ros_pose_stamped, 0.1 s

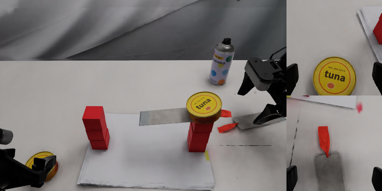R 403 -274 73, 3 37 -93, 99 9 7, 94. L 255 258 78, 75 -14 -65, -18 -98 0, 97. Camera 10 -13 488, 73 4 -69, 1 -100 -4
right_pose: {position: {x: 0.4031, y: -0.2741, z: 0.0730}, orientation: {x: -0.658, y: -0.729, z: -0.149, w: 0.114}}
right_gripper: {position: 0.0937}
left_pose: {position: {x: 0.2546, y: 0.2579, z: 0.0781}, orientation: {x: 0.905, y: -0.082, z: 0.416, w: 0.037}}
left_gripper: {position: 0.0969}

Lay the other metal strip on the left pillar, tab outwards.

right_pose: {position: {x: 0.4002, y: -0.2781, z: 0.0731}, orientation: {x: -0.657, y: -0.731, z: -0.141, w: 0.115}}
left_pose: {position: {x: 0.2516, y: 0.2589, z: 0.0744}, orientation: {x: 0.907, y: -0.080, z: 0.413, w: 0.036}}
left_gripper: {position: 0.0977}
